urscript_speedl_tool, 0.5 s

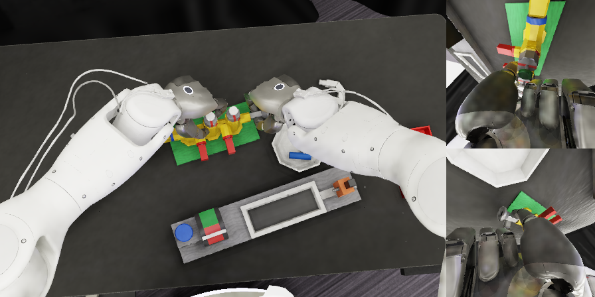R 73 915 310, -17 98 -4, 21 0 -98, 10, tips -45 -89 194, -43 -105 193, -28 -76 99, -8 -78 92, 10 -84 81. L -29 888 283, 15 99 -8, 49 -1 87, 29, tips -44 81 199, -43 121 200, -19 77 101, 2 79 94, 19 86 84. Camera 956, 0 97 25, 100 0 0

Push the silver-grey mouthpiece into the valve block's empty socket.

speedl(in_tool([0.011, -0.003, -0.001, 0.01, 0.00, 0.02]), a=5) # right
rq_move(198) # right
set_thumb([-0.004, 0.009, 0.005]) # right
set_index([-0.002, -0.005, 0.002]) # right
set_middle([0.000, 0.000, 0.000]) # right
set_ring([0.000, 0.000, 0.000]) # right
set_little([0.000, 0.000, 0.000]) # right
speedl(in_tool([-0.002, 0.000, 0.000, 0.00, 0.00, 0.00]), a=5) # left
rq_move(255) # left
set_thumb([0.000, 0.000, 0.000]) # left
set_index([0.000, 0.000, 0.000]) # left
set_middle([0.000, 0.000, 0.000]) # left
set_ring([0.000, 0.000, 0.000]) # left
set_little([0.000, 0.000, 0.000]) # left
